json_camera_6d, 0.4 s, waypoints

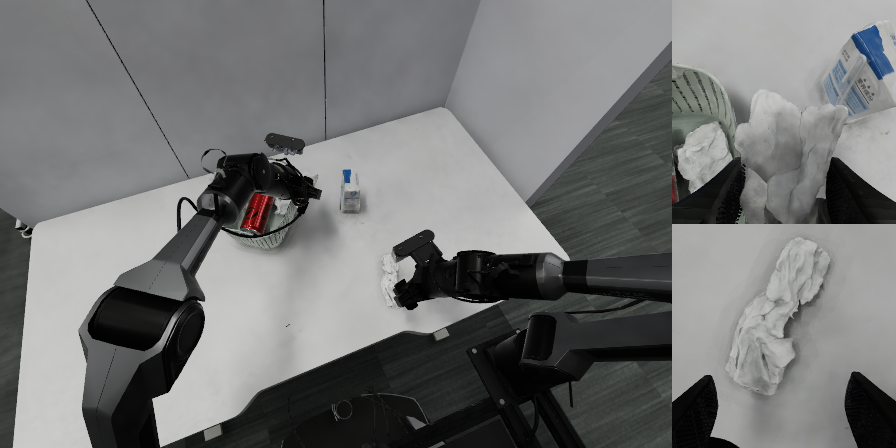R 157 122 666, -20 22 95, 84 -46 28, 67. L -77 -78 715, 30 2 95, 91 29 -29, 43. Camera 717, 0 -50 -87
{"right": {"position": [0.157, 0.122, 0.666], "rotation": [-0.500, -0.861, 0.095, 0.843, -0.458, 0.283], "gripper": 0.067}, "left": {"position": [-0.077, -0.078, 0.715], "rotation": [0.284, -0.956, -0.070, 0.912, 0.292, -0.289], "gripper": 0.043}}

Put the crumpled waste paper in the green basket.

{"right": {"position": [0.157, 0.121, 0.666], "rotation": [-0.500, -0.861, 0.094, 0.842, -0.458, 0.284], "gripper": 0.067}, "left": {"position": [-0.123, -0.104, 0.746], "rotation": [0.378, -0.893, -0.245, 0.831, 0.444, -0.336], "gripper": 0.041}}
